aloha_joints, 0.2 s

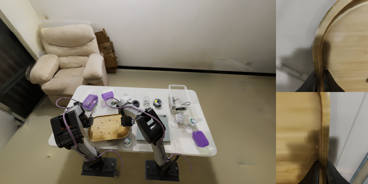R joints 41 116 77 -53 -2 30, 263 40 40, -5 1 -100, 19 -98 -2, 8. L joints 31 100 56 -49 0 20, 235 343 43, -3 -1 -100, 19 -98 0, 8. Camera -83 -49 875, 64 3 -77, 5 -100 1
[0.542, 1.744, 0.983, -0.848, -0.006, 0.350, 0.09, 0.718, 2.019, 1.347, -0.930, -0.038, 0.527, 0.09]

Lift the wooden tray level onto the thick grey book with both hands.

[0.537, 1.704, 1.002, -0.878, 0.004, 0.346, 0.00, 0.719, 1.981, 1.368, -0.965, -0.010, 0.520, 0.00]
